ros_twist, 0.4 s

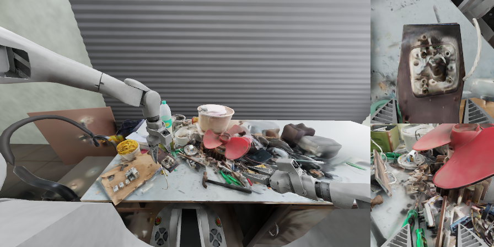R 151 -312 115, 69 49 -53, 58 -82 1, 54. L 202 158 161, 6 -6 -100, -74 67 -8, 82. Base. Camera -235 25 598, 89 1 -46, 2 -100 1

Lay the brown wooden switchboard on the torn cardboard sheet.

right_twist: {linear: {x: 0.000, y: 0.000, z: 0.000}, angular: {x: 0.00, y: 0.00, z: 0.00}}
right_gripper: {position: 0.055}
left_twist: {linear: {x: 0.087, y: 0.114, z: 0.010}, angular: {x: 0.03, y: -0.06, z: -0.36}}
left_gripper: {position: 0.071}
cmd_vel: {linear: {x: 0.000, y: 0.000}, angular: {z: 0.000}}
